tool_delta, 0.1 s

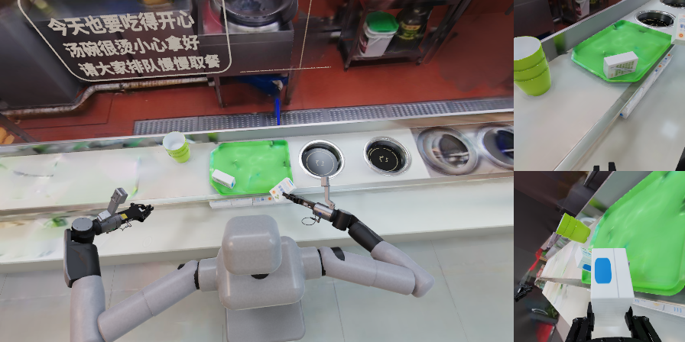R 115 1132 461, -83 23 50, 43 84 33, 35. L -468 1064 379, 54 64 55, 72 0 -70, 10. Camera 1322, -2 89 46, 100 2 0

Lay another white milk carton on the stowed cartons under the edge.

R440502500500517522490 L500500500500500500499
